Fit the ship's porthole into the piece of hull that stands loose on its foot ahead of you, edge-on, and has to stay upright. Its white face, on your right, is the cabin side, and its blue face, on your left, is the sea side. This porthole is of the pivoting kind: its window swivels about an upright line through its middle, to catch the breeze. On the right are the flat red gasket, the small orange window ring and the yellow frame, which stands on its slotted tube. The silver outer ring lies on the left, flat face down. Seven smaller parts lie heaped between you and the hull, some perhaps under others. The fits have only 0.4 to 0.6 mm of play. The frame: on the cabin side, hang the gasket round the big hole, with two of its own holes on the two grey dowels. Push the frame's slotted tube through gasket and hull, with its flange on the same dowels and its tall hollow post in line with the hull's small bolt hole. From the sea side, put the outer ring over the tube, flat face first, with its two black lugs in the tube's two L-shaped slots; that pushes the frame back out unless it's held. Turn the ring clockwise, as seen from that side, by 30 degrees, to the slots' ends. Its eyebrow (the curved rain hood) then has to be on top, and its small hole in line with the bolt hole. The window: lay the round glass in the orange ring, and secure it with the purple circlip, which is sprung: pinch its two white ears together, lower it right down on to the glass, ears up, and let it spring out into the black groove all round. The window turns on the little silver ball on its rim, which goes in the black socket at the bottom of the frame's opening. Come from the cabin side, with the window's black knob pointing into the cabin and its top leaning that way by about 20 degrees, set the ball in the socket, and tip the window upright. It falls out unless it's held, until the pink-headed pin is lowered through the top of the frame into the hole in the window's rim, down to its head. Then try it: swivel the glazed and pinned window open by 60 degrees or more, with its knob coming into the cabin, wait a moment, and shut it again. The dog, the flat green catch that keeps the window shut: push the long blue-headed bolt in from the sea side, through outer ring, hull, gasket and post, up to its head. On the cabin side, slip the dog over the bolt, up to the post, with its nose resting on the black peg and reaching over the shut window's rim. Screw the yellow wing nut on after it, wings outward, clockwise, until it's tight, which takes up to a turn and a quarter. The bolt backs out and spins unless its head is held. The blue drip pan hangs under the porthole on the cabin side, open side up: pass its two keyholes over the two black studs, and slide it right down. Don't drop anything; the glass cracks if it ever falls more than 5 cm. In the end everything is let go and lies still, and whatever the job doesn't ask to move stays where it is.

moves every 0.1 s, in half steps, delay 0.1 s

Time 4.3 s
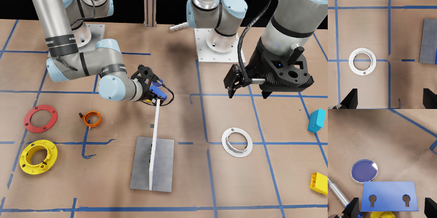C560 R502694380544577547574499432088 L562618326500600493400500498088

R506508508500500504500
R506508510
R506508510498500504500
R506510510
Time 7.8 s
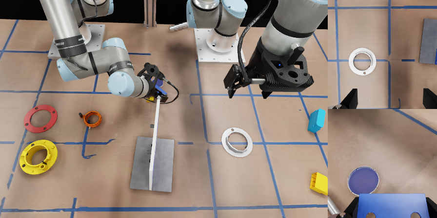C560 R506696386542578547574501433085 L562618326500600493400500498088

R502462498
R500472496
R500482496
R500488496
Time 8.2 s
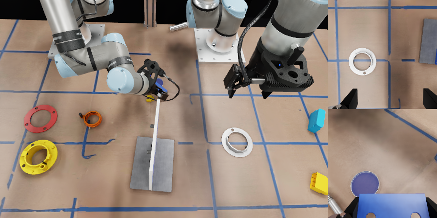C560 R506692386542578547574501433085 L562618326500600493400500498088

R500492496
R500494496
R500496498
hold
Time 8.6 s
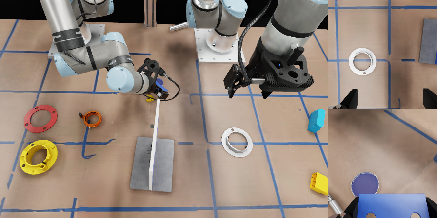C560 R506692386542578547574500433085 L562618326500600493400500498088

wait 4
R500504500500500506490
R496508498498498518490
R492514494494498538490
R490516490488498558490
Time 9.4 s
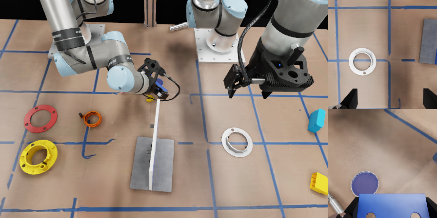C560 R506692385539580546574503433085 L562618326500600493400500498088

R488512480480498574490
R488502466468502584490
R494488456460504584490
R500474448452506578490
